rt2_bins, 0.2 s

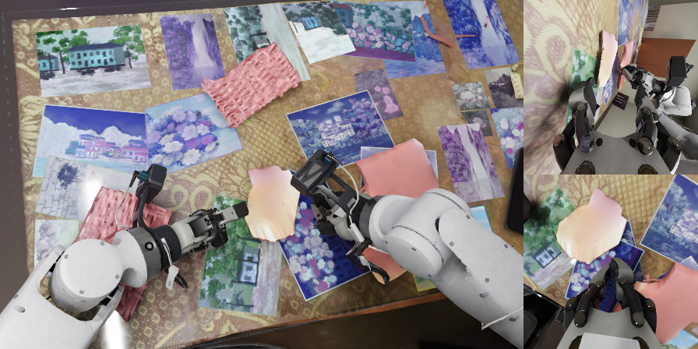R 356 -64 41, 35 35 -87, 71 -71 0, 0. L 332 86 68, 41 -83 -38, 16 -34 93, 65. Camera 155 185 853, 30 -18 -94, -4 -98 18

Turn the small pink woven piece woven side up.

0 128 128 128 128 128 128 255 130 124 127 128 128 128 120
